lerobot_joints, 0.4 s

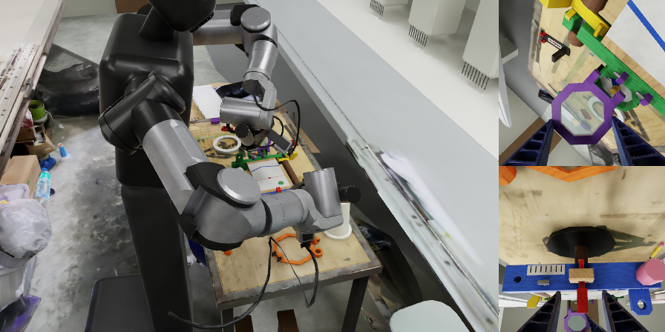R joints -46 -73 57 -96 -128 57 0, 303 -134 113, -12 69 -71, -99 -16 0, 39. L joints -106 16 -94 -101 90 109 25, 274 98 160, 24 62 -74, -64 -48 -61, 55. Camera 113 -981 905, 9 78 -62, 99 -12 0
{"right_j1.pos": -46.2, "right_j2.pos": -72.7, "right_j3.pos": 56.8, "right_j4.pos": -96.4, "right_j5.pos": -128.3, "right_j6.pos": 56.9, "right_j7.pos": 0.2, "right_grip.pos": 38, "left_j1.pos": -106.1, "left_j2.pos": 15.7, "left_j3.pos": -93.8, "left_j4.pos": -101.3, "left_j5.pos": 90.2, "left_j6.pos": 109.2, "left_j7.pos": 25.0, "left_grip.pos": 53}

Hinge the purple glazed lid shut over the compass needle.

{"right_j1.pos": -45.9, "right_j2.pos": -72.0, "right_j3.pos": 57.2, "right_j4.pos": -96.8, "right_j5.pos": -127.3, "right_j6.pos": 55.5, "right_j7.pos": 1.1, "right_grip.pos": 39, "left_j1.pos": -105.9, "left_j2.pos": 14.9, "left_j3.pos": -94.0, "left_j4.pos": -100.7, "left_j5.pos": 89.9, "left_j6.pos": 109.1, "left_j7.pos": 25.2, "left_grip.pos": 15}
